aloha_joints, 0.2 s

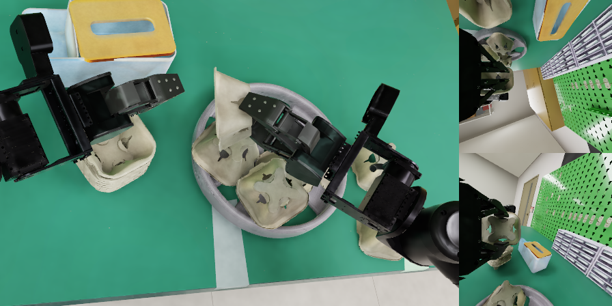R joints -15 -55 36 -112 -125 14 -7, 500 -98 249, 64 74 -21, 10 -35 -93, 60. L joints -25 28 -27 -86 113 45 4, 531 9 247, 43 -89 -12, -19 -22 96, 14. Camera 149 203 887, 39 -35 -85, -13 -93 33
[-0.439, 0.496, -0.472, -1.505, 1.966, 0.780, 0.070, 0.14, -0.267, -0.958, 0.629, -1.949, -2.186, 0.237, -0.121, 0.58]

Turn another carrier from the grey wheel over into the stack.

[-0.325, 0.426, -0.411, -1.563, 2.103, 0.670, 0.151, 0.14, -0.230, -0.844, 0.613, -1.878, -2.314, 0.202, -0.018, 0.45]
